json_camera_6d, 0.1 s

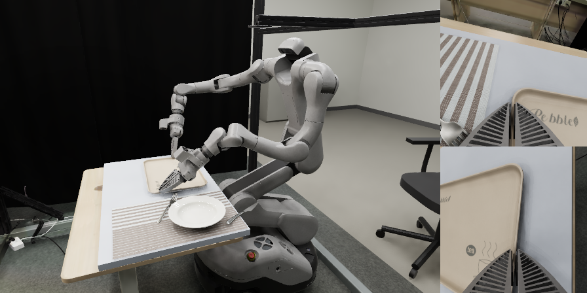R -263 51 1575, -5 97 -25, -37 22 90, 6. L -247 185 1199, -75 65 9, -36 -52 77, 5. Camera 611, 0 -94 -34
{"right": {"position": [-0.263, 0.051, 1.575], "rotation": [-0.927, -0.134, -0.349, -0.371, 0.215, 0.903], "gripper": 0.006}, "left": {"position": [-0.247, 0.185, 1.199], "rotation": [-0.551, -0.551, -0.626, -0.356, -0.524, 0.774], "gripper": 0.005}}

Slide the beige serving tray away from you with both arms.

{"right": {"position": [-0.257, 0.053, 1.575], "rotation": [-0.928, -0.133, -0.349, -0.371, 0.216, 0.903], "gripper": 0.002}, "left": {"position": [-0.247, 0.184, 1.199], "rotation": [-0.551, -0.551, -0.626, -0.356, -0.524, 0.774], "gripper": 0.002}}
